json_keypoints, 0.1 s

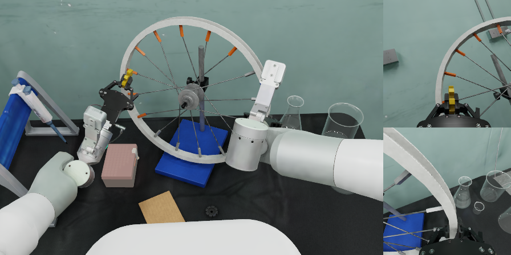R 631 -118 224, 80 -25 -55, -32 -95 -3, 14. L 707 224 271, 83 -36 43, -23 -92 -32, 9. Camera -8 4 890, 67 6 -74, 5 -100 -3
{"right": {"points": [535.5, -87.3, 290.3, 636.5, -101.6, 224.9, 625.5, -133.9, 223.8]}, "left": {"points": [607.5, 267.4, 220.3, 703.9, 211.0, 266.7, 710.5, 237.6, 276.1]}}

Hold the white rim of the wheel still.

{"right": {"points": [533.1, -87.9, 278.6, 632.9, -106.5, 213.9, 626.2, -125.2, 212.0]}, "left": {"points": [607.2, 267.5, 220.3, 704.7, 215.4, 268.1, 709.3, 233.8, 274.6]}}
